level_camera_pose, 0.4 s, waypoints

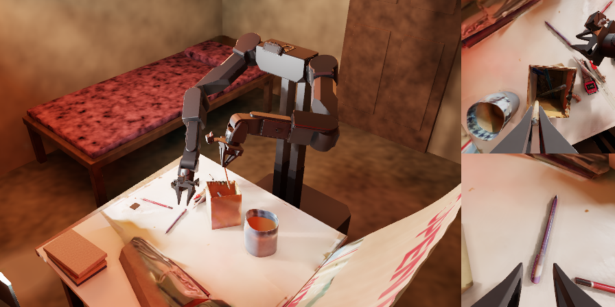R -198 1202 1393, -14 70 -70, -98 0 19, 33. L -24 961 1336, -33 92 -21, -30 11 95, 6. Camera 1255, 0 56 83, 100 0 0
R451800598486570430402500519033 L494740584467592479470511595006

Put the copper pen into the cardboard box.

R451800598486570430402500519034 L494756584467592479472511595004
